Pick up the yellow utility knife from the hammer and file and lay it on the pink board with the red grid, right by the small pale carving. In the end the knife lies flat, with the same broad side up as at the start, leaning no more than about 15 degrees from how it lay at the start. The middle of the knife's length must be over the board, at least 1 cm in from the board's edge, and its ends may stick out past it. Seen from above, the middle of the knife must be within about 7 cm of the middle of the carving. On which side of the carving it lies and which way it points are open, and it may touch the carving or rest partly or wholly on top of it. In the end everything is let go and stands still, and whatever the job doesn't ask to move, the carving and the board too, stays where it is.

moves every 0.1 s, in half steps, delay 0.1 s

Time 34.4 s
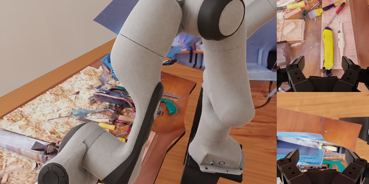C540 R531629523502600499594497466085e641540485 L466673353512584553590513459070e530543377

L519486510499500493500
L514486509
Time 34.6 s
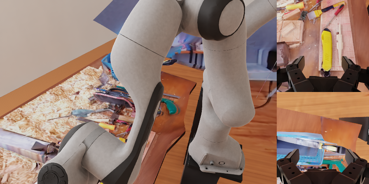C540 R531629523502600499594497466085e641540485 L467673353514583554591511459070e530543377

L508486509
L505490506
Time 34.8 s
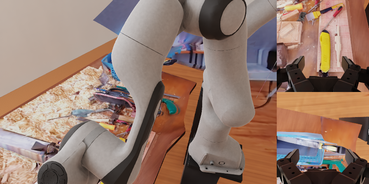C540 R531629523502600499594497466085e641540485 L468672354515583553591509459070e531542377

L503496503
hold
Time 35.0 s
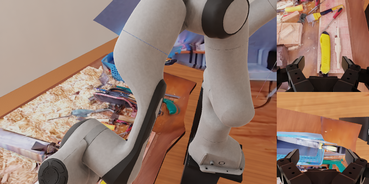C540 R531629523502600499594497466085e641540485 L469671355515583553591509459070e532542377

hold
L497504497
